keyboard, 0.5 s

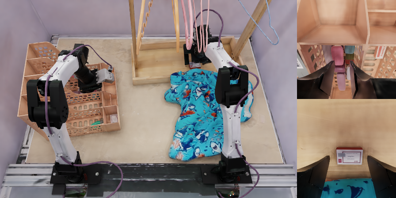R 240 927 713, -4 88 48, 99 -1 10, 82. L -273 895 531, 24 97 6, 16 2 -99, 31. Camera 961, 0 88 47, 100 0 0

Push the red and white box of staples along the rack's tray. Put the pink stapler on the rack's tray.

R> x1 L> a1 f16
